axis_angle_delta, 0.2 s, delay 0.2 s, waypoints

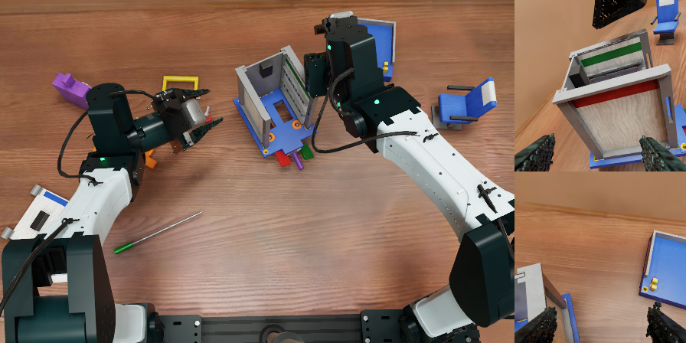R 471 -91 215, 80 11 -59, 15 -99 1, 52. L 383 119 200, 50 -84 -23, -85 -41 -35, 49. Camera 18 46 899, 33 -1 -95, -3 -100 0

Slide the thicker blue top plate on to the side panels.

right position: 3.8 -8.1 -3.0; rotation: 0.00 0.40 -0.92 8.8; gripper: 4.7
left position: -3.5 -0.4 -3.0; rotation: -0.34 0.92 -0.20 16.8; gripper: 4.4
